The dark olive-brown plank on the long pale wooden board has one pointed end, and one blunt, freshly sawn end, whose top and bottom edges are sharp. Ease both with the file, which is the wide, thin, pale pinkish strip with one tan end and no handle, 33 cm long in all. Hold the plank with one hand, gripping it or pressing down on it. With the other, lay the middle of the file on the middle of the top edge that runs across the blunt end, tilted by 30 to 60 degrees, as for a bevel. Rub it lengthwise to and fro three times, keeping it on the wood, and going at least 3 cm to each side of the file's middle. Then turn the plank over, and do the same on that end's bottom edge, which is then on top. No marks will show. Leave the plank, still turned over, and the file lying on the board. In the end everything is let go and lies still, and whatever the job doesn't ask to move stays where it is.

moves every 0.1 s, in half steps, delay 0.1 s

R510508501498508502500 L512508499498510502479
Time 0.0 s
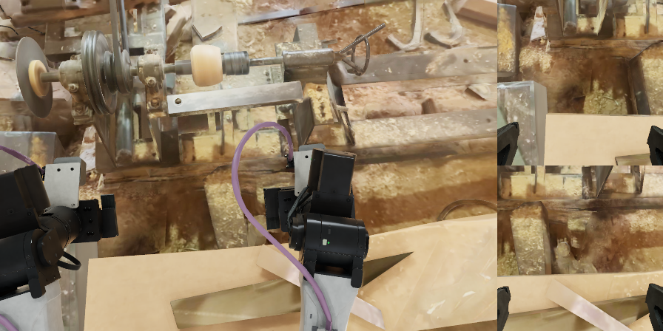C569 R523673303499588548600497509090 L428672298496587549600501507090

R518514499496518506500 L524514496496518506479
R532526500491530509500 L543526493493532510488
R542532499487542513500 L555532490493544512500
R548538499487548515500 L559532486493550514500
R548540495487552515500 L559530486495552516500
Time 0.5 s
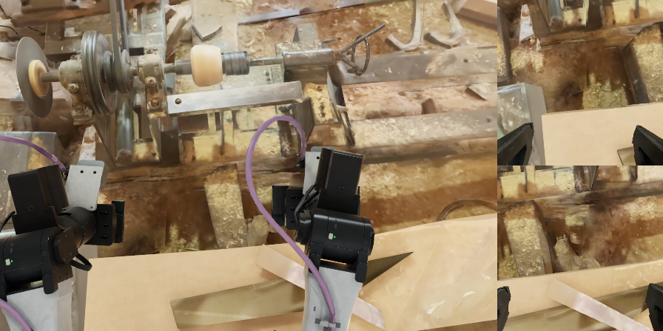C569 R528677303501590543600502493090 L436677297501589545599504489069

R547540491487554515500 L561530488495552516500
R547536491489554515500 L561532488495552518500
R547536491489554515500 L559532488495552518500
R547538489489554515500 L557532488495552518500
R545538485489554515500 L555532486493552516500
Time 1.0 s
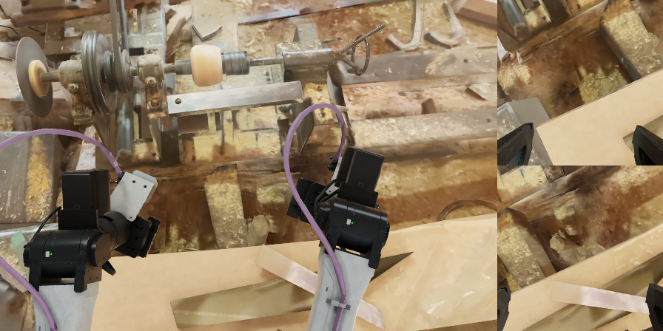C569 R536684301505594534592509462090 L449685295508592538589511456069

R545538483487554513500 L555532486493552516500
R543538481487554513500 L555536488493552516500
R544538479487554513500 L557542488491552517500
R542540475487556513500 L557544488489552517500
R542538473489556513500 L557542490489552517500
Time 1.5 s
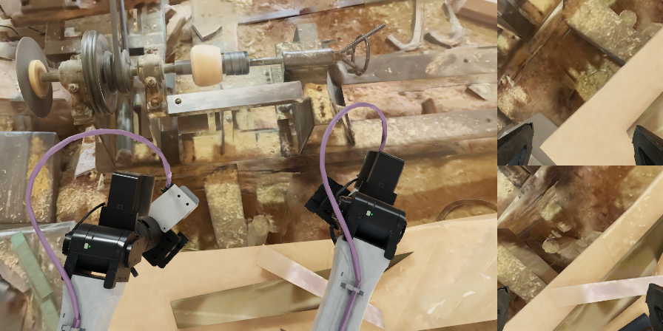C569 R545691298507597525574512434090 L462691293512594531568515428069

R540538471489556511500 L555542490491552517500
R540538469487556511500 L555542488491552515500
R538538469487556511500 L555544486489552515500
R536538466487556511500 L553542486489552517500
R535538462487556511500 L555544486489552517500
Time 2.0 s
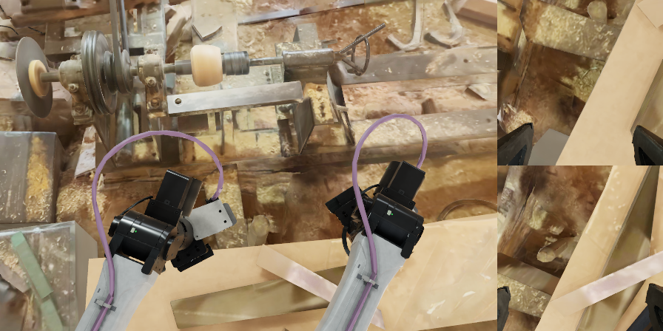C569 R553698293507598516547511412090 L474699292512597521539515409069

R533538460487554509500 L555544486489552517500
R529534464487548509500 L555542486491552515500
R522530467487542507500 L555542486491552515500
R514518479490530505500 L555540488491552515500
R505512484492518503500 L557540488491552515500
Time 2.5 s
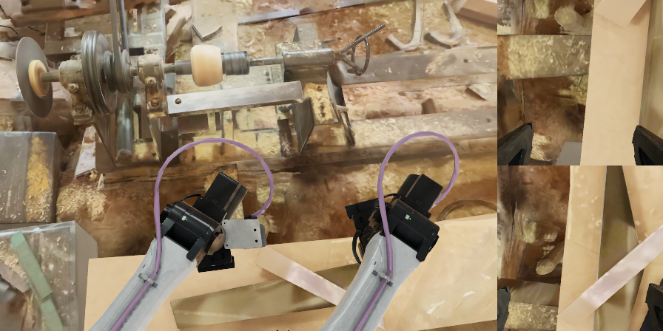C569 R558704288506599509521508403090 L486708289508599511506510401069

R501508488494510502500 L559538490491554515500
R501506488494508502500 L561538490491554513500
R501506488494506502500 L561540490491554513500
R501504488494504502500 L561546490491552513500
R501504488494504502500 L557552488491548513500
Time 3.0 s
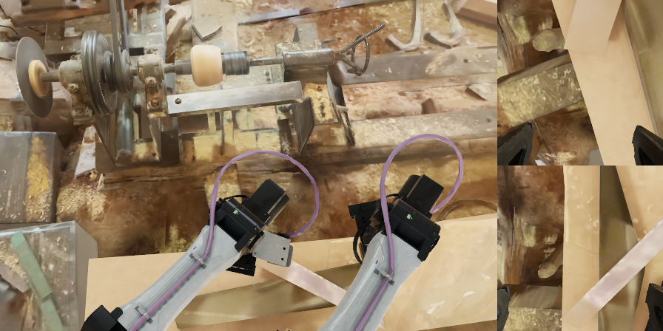C569 R558704288506599508517507402090 L499718287502600503472504404069

R499504490 L551552490493542512500
R498502494 L533536492495530510500
R496502494 L523532494498518506500
R496502496 L516530495498510504500
L514534495498506502500
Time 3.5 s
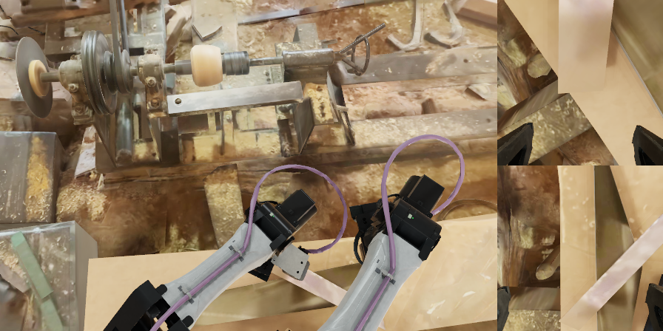C569 R559705287506600507516506401090 L507726286499600502456501410069

L509538491496506504500
L501534488494504506500
L499530486494504506500
L497528486493504508500
L495530482493502508500
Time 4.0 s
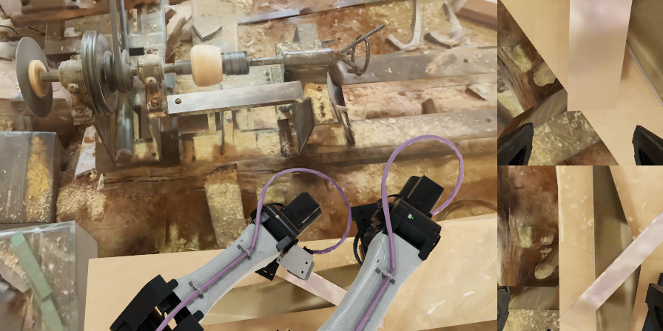C569 R558705287506600506516505401090 L510730287500600503455503411069

L495530482493502508500
L493530481493502508500
L493526485493502508500
L491522485493500508500
L489518485493500508500
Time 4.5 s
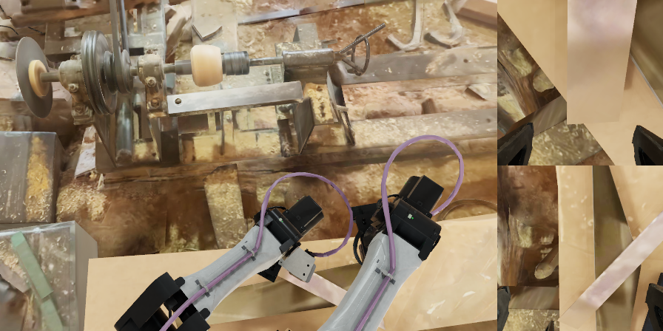C569 R558705287506600506516505401090 L511733287500600503454503411069

L487514483491500507500
L487514483491500507500
L487512483491500507500
L487512483491500507500
L487512483493500508500
L489508485493500508500
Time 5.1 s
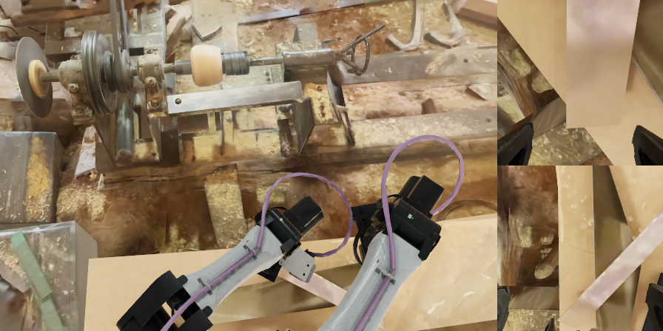C569 R558705287506600506516505401090 L510735286499600502454501411069

L493504489496500506500
L496500496
hold
L502496502
L504496502
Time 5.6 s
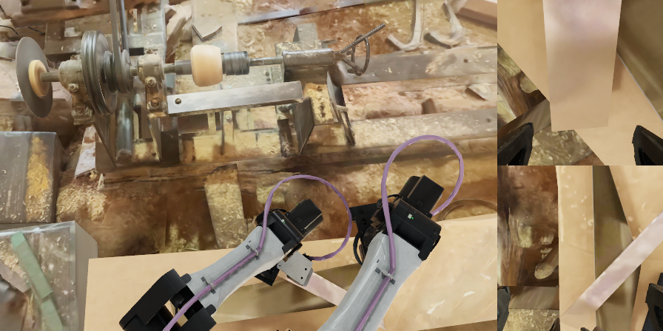C569 R558705287506600506516505401090 L509736284496600499454497411069

L504496504
L504496504
L504496504
L504496504
L504496504
L504496502
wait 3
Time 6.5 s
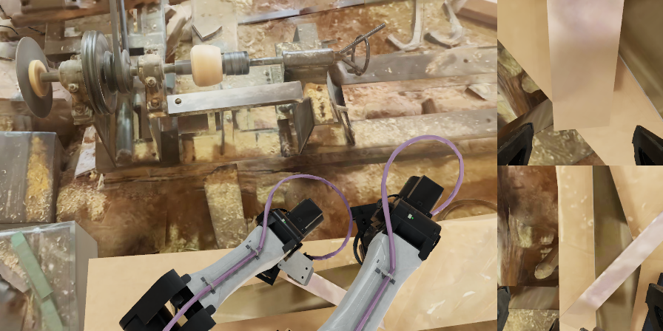C569 R558705287506600506516505401090 L510735285496600500454498411069

L500506502500500498493
L500514500500500498493
L500522500
L500528500
L496532498
L496532496
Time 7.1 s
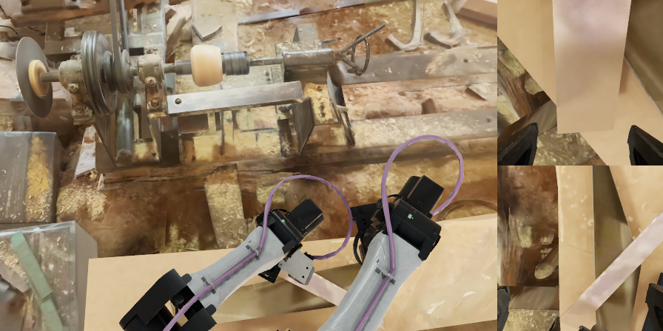C569 R558705287506600506516505401090 L510737285497600501454499411063

L494532496
L494532496
L494532496
L494528496
L494522496
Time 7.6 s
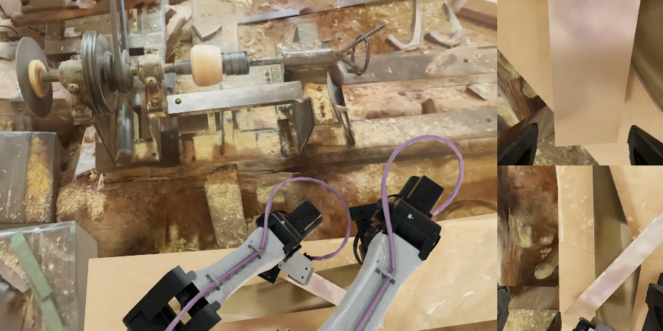C569 R558705287506600506516505401090 L510740285497600501454499411063

L494516496
L494516496
L492516495
L492514495
L496508496
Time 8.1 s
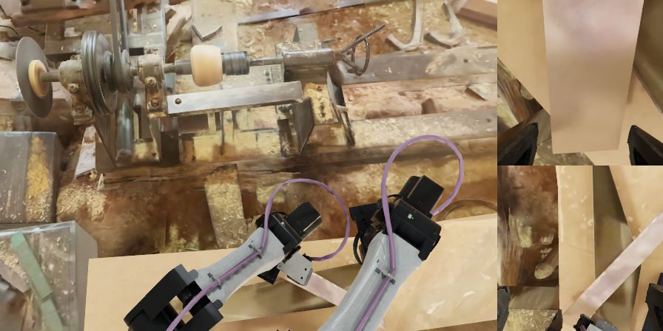C569 R558705287506600506516505401090 L510742285497600500454499411063

hold
hold
hold
hold
L500500498500500500460
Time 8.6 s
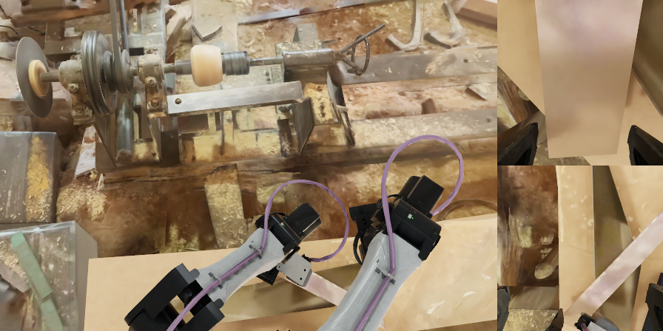C569 R558705287506600506516505401090 L510742285497600500454499411063

L500500498500500500460
L500500500500500500460
L500500500500500500460
L500500500500500500460
hold
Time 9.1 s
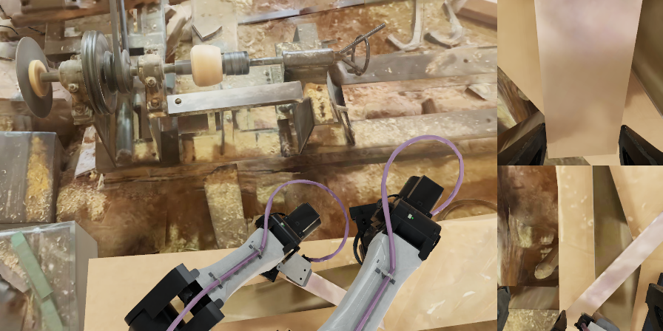C569 R558705287506600506516505401090 L510742285497600500454499411049

L492486497498500502490
L484474493496500504490
L470456494496494502490
L456438495496488500490
L438432498500478496490
L432434501505470488490
L428444499505466486490
L428456497503464488490
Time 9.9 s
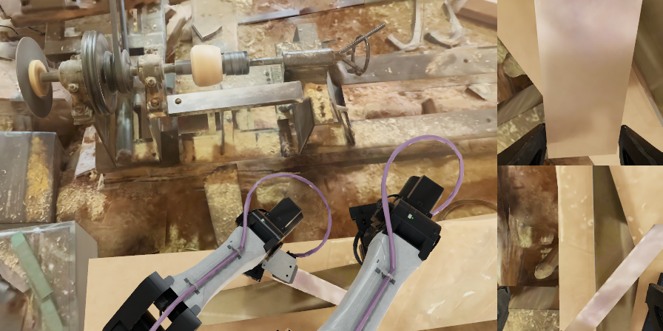C569 R558705287506600506516505401090 L497736284496600498466497406049

L432462495501466486490
L434466493501466486490
R484504495500500502500 L434464493501468484490
R469508490500498506500 L434464495501468482490
R447514482497500510500 L434464495503470480490
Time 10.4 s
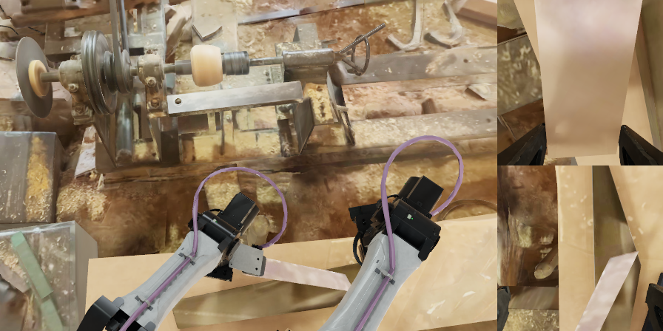C569 R557706286505600505516505401090 L480733283499600497488497401049

R429516481497500512500 L434466495503472480490
R417518478495500514500 L436466494504474478490
R414520474495502516500 L438468496504476478490
R416520472495504516500 L438468496504478478490
R416522470493504516500 L440468496506478478490
